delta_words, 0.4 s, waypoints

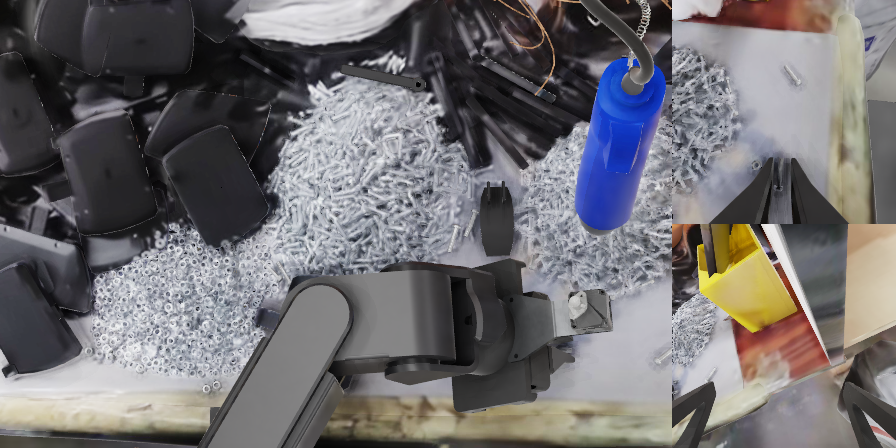R 252 1074 128, 2 63 77, 85 39 -35, 99. L 52 1123 214, 61 79 3, 5 0 -100, 13. Camera 1139, -10 96 27, 99 10 0

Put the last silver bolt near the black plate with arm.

R right 1 down 2 near 1 L left 44 up 30 away 5 tipaway 3 ccw 11 tipright 1 open 1
